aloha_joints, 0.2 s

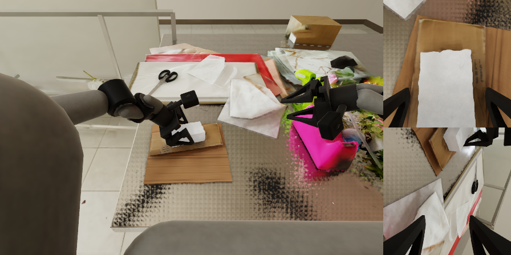R joints -31 97 -36 -126 -27 -39 -5, 438 -188 166, 39 72 -57, 26 51 82, 48. L joints -44 62 -56 -118 33 29 -36, 466 74 45, 15 -63 -76, -97 -23 0, 85. Torso joints 708. Base. Camera 65 60 482, 69 0 -72, 1 -100 0
[-0.762, 1.074, -0.977, -2.065, 0.576, 0.502, -0.629, 0.94, -0.549, 1.701, -0.636, -2.196, -0.470, -0.681, -0.093, 0.53, 0.708, 0.000, 0.000, 0.000]

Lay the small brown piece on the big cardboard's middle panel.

[-0.791, 1.117, -0.967, -2.097, 0.619, 0.510, -0.641, 0.95, -0.549, 1.701, -0.636, -2.196, -0.470, -0.681, -0.093, 0.55, 0.708, 0.000, 0.000, 0.000]
